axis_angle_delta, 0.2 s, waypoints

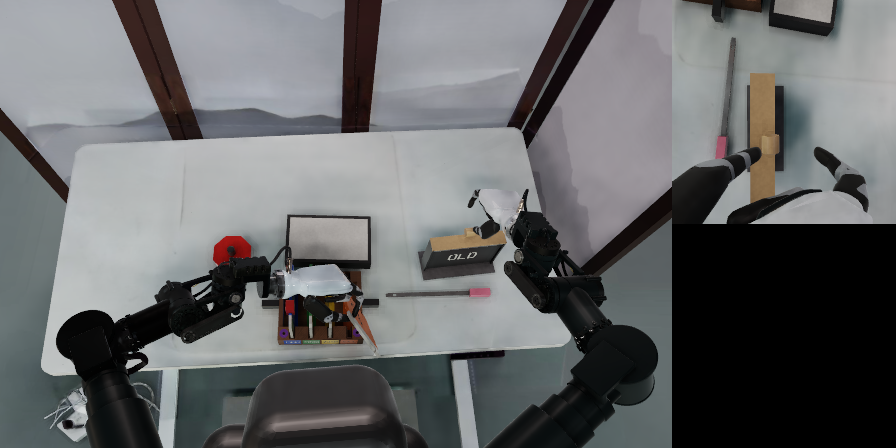R 528 -325 203, 4 35 -94, 99 11 8, 45, tips -32 124 186, -37 184 193, -34 130 137, -57 132 135, -75 133 133. L 306 -65 226, -64 -53 -55, 46 -84 28, 5, tips 45 135 179, 51 158 186, 48 129 136, 70 131 131, 89 132 128. Camera 1 -12 1275, 43 -2 -90, -1 -100 2

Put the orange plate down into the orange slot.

right position: 0.0 0.0 0.0; rotation: -0.11 -0.48 -0.87 0.1; gripper: 5.0; thumb: 0.0 0.1 0.0; index: 0.0 -0.1 0.0
left position: 0.2 -1.2 -4.0; rotation: 0.56 -0.74 -0.38 25.0; gripper: 0.0; little: 0.0 0.0 0.0
